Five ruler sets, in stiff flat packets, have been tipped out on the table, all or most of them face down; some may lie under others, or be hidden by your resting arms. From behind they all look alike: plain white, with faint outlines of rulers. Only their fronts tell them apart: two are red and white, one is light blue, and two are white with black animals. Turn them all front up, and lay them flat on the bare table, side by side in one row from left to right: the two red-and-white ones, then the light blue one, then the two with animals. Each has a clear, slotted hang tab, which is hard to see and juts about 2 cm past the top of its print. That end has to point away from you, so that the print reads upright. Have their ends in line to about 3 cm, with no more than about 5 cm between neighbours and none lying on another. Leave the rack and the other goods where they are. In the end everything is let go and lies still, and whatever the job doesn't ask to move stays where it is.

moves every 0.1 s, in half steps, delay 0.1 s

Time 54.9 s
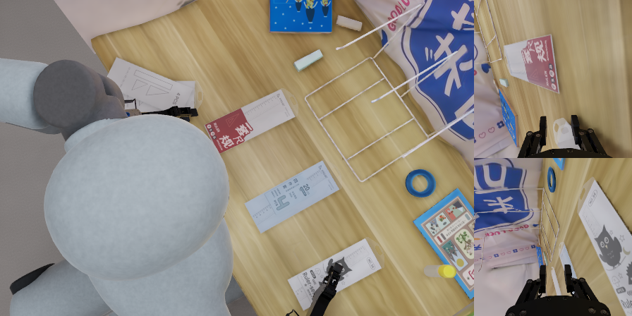C580 R559785240548528583487596476025e466723155 L476801331577559524444581483033e377700322

L490500511
L495498502
L501470498e501474521
L504444495e500452527
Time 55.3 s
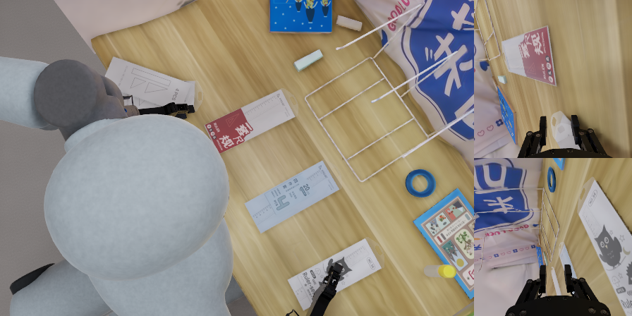C580 R559785240548528583487596476025e466723155 L475799332577559525444581483033e377697324

L503460493
L497490496
hold
hold
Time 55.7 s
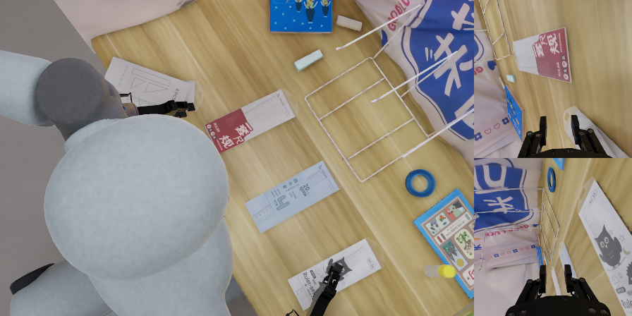C580 R559785240548528583487596476025e466723155 L476794331577559524444581483033e376693324

hold
L478496518478468481500
L458494533455438460500
L442496538456438459500
L443492539463448458500
L433482537486482460500
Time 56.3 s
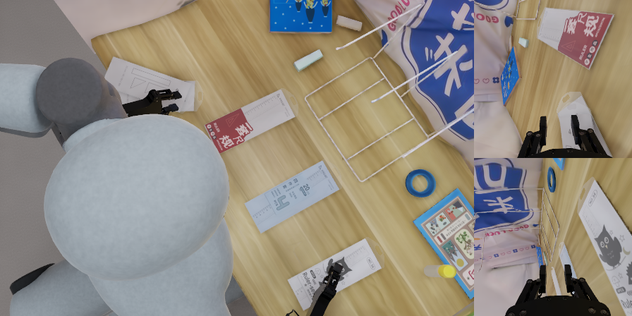C580 R559785240548528583487596476025e466723155 L466792338580544541487579440033e375694316

L426474533510514465500
L407482531530526483500
L398488528542524496500
L387508523538492518500
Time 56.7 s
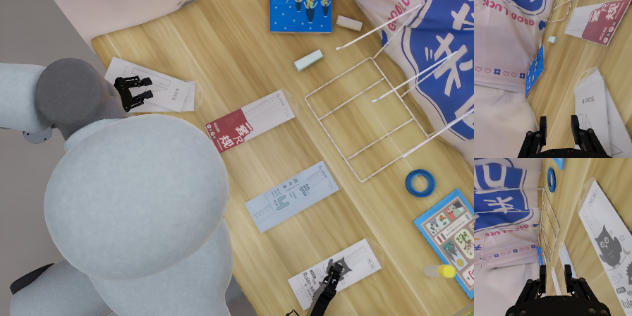C580 R559785240548528583487596476025e466723155 L445787345590523537492592461033e375693311

L380526522531460533500
L370532511525438541500e500488358
L367536514525428545500e516500341
L423518507515456525500
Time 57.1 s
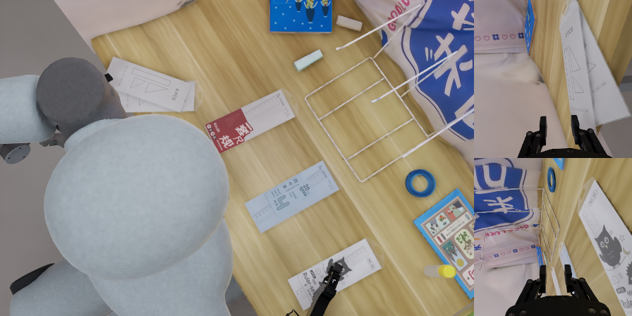C580 R559785240548528583487596476025e466723155 L422793349561535571479594472033e375692298

L484502501503488504500
L503498504
hold
hold
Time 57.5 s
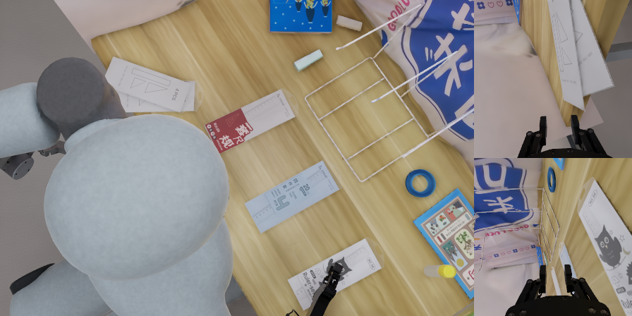C580 R559785240548528583487596476025e466723155 L419794349557535575479594473033e376694289

hold
L498524499
L496548498504500497500
L502552501
L506546505
L514530513502502496500
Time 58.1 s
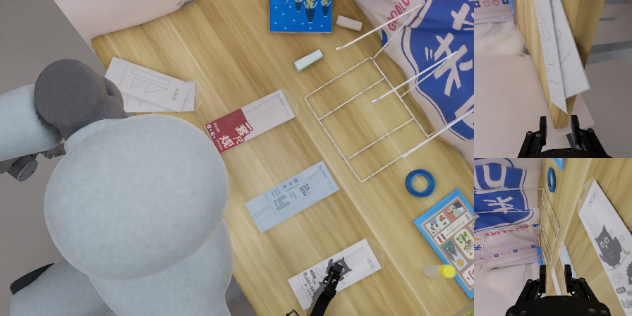C580 R559785240548528583487596476025e466723155 L419803350557533575480594474033e378702289

L519520520e511534490
L525510527504502497500e510524489
L522502533
L515500519
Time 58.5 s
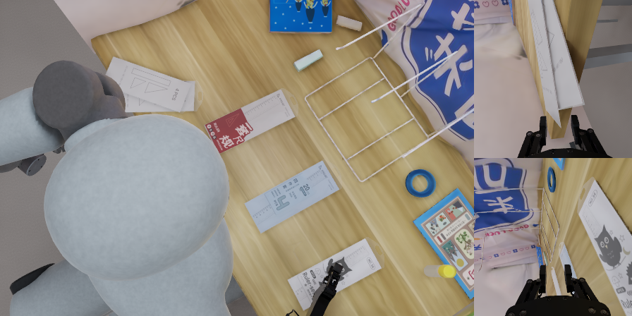C580 R559785240548528583487596476025e466723155 L423806355558531575481595475033e379708289

L505498507
hold
hold
L499474502506500496467
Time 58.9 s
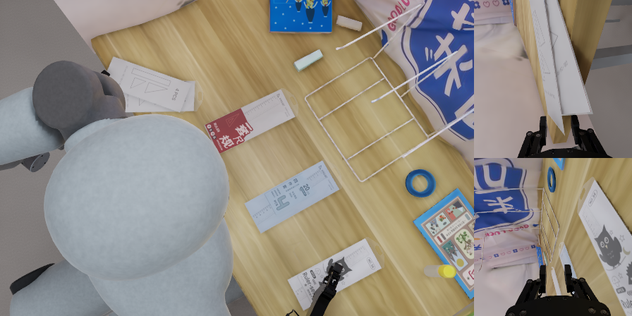C580 R559785240548528583487596476025e466723155 L424805356558530576482596477027e379707289

L499450502513500491467
L510440498509500486480
L524442496504500482500
L562442496491500473500e501478476
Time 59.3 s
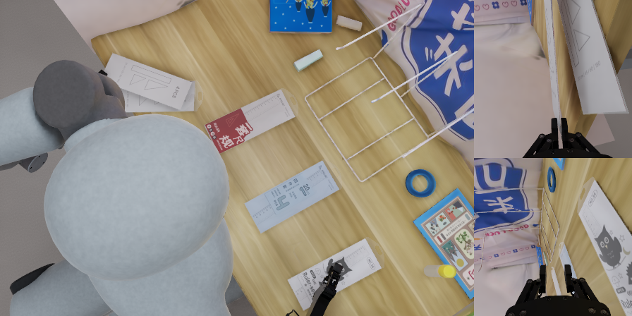C580 R559785240548528583487596476025e466723155 L426794356561520577491598482004e379705288

L591450495478500467500e500478478
L610460497466498459497
L621478494455496454497
L629486491447496452497
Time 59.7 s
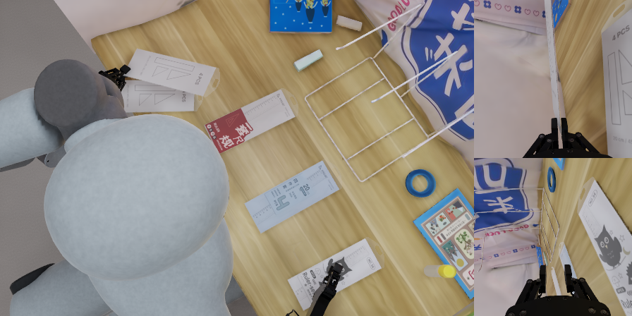C580 R559785240548528583487596476025e466723155 L447788355564521574518589458004e379703286

L630492492444496451497
L632492493445494449497
L635492492445494449497
L635490492445494449497
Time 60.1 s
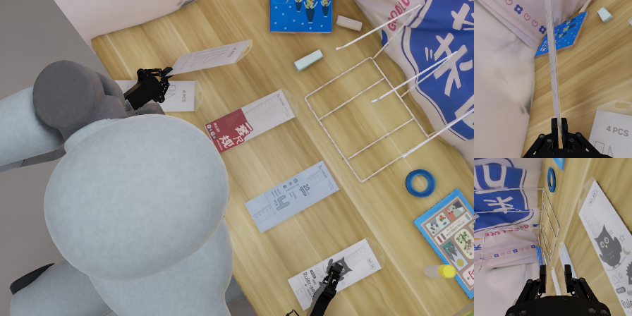C580 R559785240548528583487596475025e466723155 L473788354569528567548551429004e380710290

L634492494445494449497
L623492484440496453497
L611492476437500456497
L588492456426506460497
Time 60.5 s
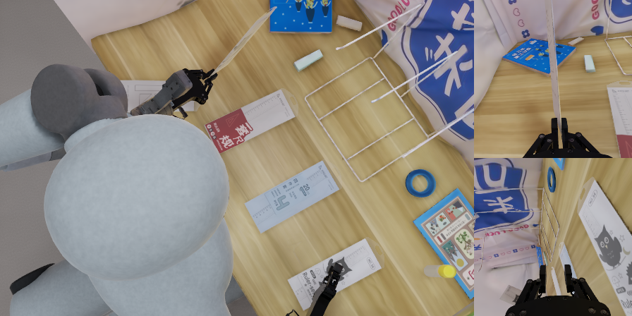C580 R559785240548528583487596475025e466723155 L497788351577532556560496420004e384720295

L567492439417512465497
L553492428415516468497
L547492430415516468497
L547494430415516468497
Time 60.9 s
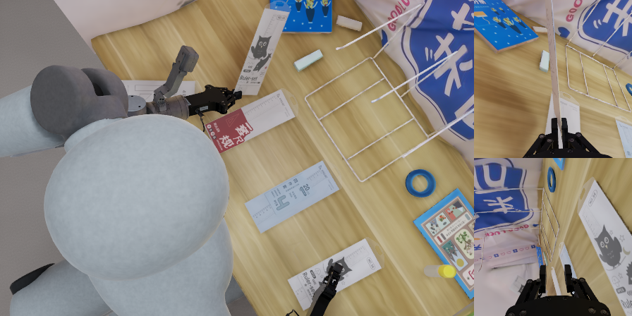C580 R559785240548528583487596475025e466723155 L510788336590537524544433440004e385724301

L546496431415516468497
L546498433413516469497
L546498431413516469497
L527500462453510482497
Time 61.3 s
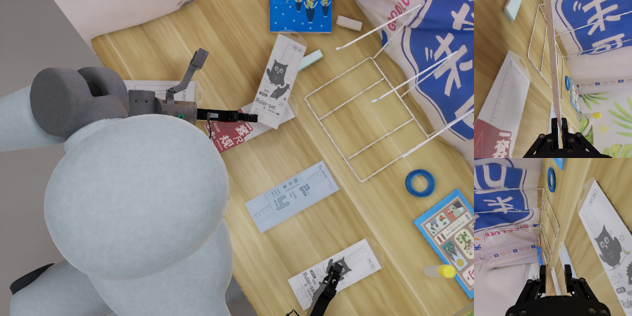C580 R559785240548528583487596475025e466723155 L519787321598520493519402494004e389729306

L511502492491502496497
hold
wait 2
L503498466499510502497
L506498436501518503497
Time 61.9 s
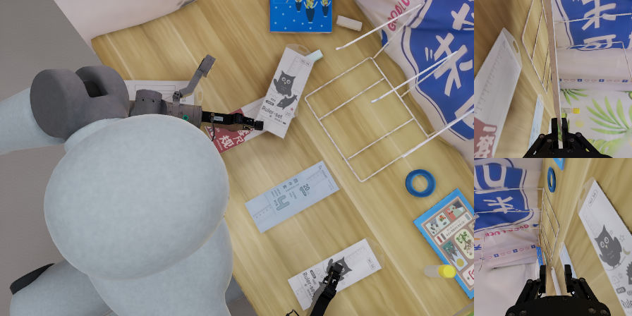C580 R559785240548528583487596475025e466723155 L520787317598518489518402498004e391733307

L507498426503520504497
L505500447501514503497
L505498447501516503497
L507500435503520504497
